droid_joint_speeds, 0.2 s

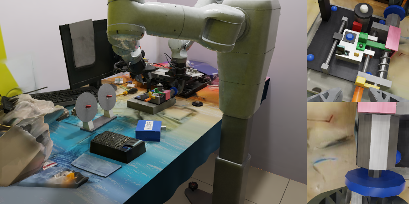R joints -149 64 117 -112 75 30 20, 349 -148 59, 0 4 -100, 100 -2 0, 11. L joints -17 -36 32 -108 -73 30 -29, 398 62 154, 8 -59 -80, -96 -25 9, 22. Camera -335 999 522, 55 -75 -36, -81 -59 -1

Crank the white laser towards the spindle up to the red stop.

[0.09, -0.02, 0.00, -0.05, 0.01, 0.02, 0.04, 0.90, 0.00, 0.00, 0.00, 0.00, 0.00, 0.00, 0.00, 0.72]
